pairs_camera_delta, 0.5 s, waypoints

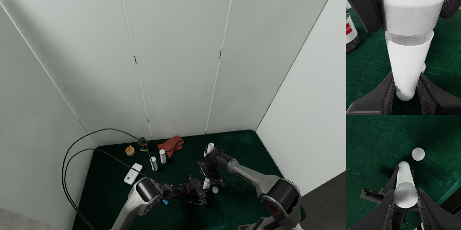R 187 336 827, 4 71 71, 65 52 -56, 34. L 188 406 895, 85 5 52, 36 66 -66, 31. Camera 975, -3 -70 -71

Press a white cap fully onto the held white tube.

R: position x=+0 y=+6 z=+4 rotation rx=-0.2 ry=+0.1 rz=+0.1 grip=-34 | L: position x=+0 y=+0 z=+0 rotation rx=+0.1 ry=-0.1 rz=+0.0 grip=-31
